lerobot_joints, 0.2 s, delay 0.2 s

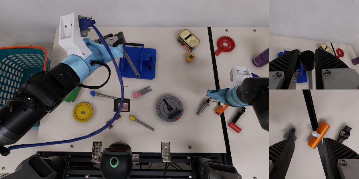R joints -9 78 -49 -11 57 9, 245 -363 88, 12 -18 -98, -22 -96 15, 49. L joints -40 79 -68 25 22 -61, 376 35 299, 79 -43 -44, -20 -86 48, 24. Camera 109 -27 685, 29 1 -96, 1 -100 -1
{"right_j1.pos": -9.4, "right_j2.pos": 78.2, "right_j3.pos": -49.0, "right_j4.pos": -11.0, "right_j5.pos": 57.0, "right_j6.pos": 9.1, "right_grip.pos": 52, "left_j1.pos": -39.7, "left_j2.pos": 78.5, "left_j3.pos": -68.1, "left_j4.pos": 25.3, "left_j5.pos": 22.5, "left_j6.pos": -60.6, "left_grip.pos": 26}

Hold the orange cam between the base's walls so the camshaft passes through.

{"right_j1.pos": -18.8, "right_j2.pos": 82.5, "right_j3.pos": -50.7, "right_j4.pos": -5.7, "right_j5.pos": 55.0, "right_j6.pos": 17.7, "right_grip.pos": 53, "left_j1.pos": -39.7, "left_j2.pos": 78.5, "left_j3.pos": -68.1, "left_j4.pos": 25.3, "left_j5.pos": 22.5, "left_j6.pos": -60.6, "left_grip.pos": 0}
